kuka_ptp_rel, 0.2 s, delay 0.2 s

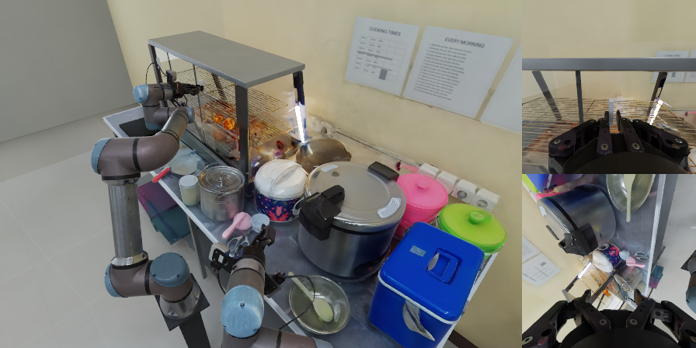R joints 132 -117 134 -171 -81 -49, 221 129 420, 55 72 -42, -74 19 -64, 88. L joints 149 -58 67 -173 -137 192, 473 977 525, 96 19 -19, 19 -98 0, 18. Camera -53 -297 1062, 45 64 -63, 82 -58 0

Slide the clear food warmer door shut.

L: PTP_REL {A1 -0.32, A2 -0.70, A3 1.20, A4 -0.74, A5 -0.30, A6 -0.18}
